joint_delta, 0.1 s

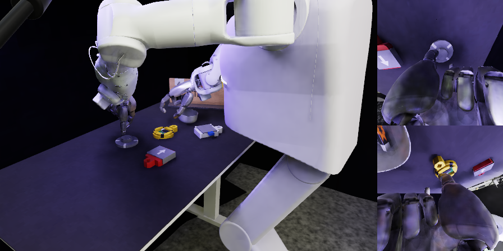R joints 100 -23 -55 87 -63 -35 -19, 497 -50 67, 14 35 -93, -98 -5 -17, 45, tips -48 -70 200, -45 -123 199, -21 -78 100, -1 -80 94, 19 -82 88. L joints 91 -36 -31 72 -127 -3 10, 541 166 64, 20 16 -97, 63 -77 0, 54, tips -37 72 202, -36 136 202, -12 79 104, 7 80 96, 27 83 87. Camera -261 777 498, 57 -72 -40, -78 -62 0

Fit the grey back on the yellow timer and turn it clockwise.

R489504500491499495502503t500500500i500501500m500500500l500500500 L500500500500500500500502t500500500i500499500l500500500
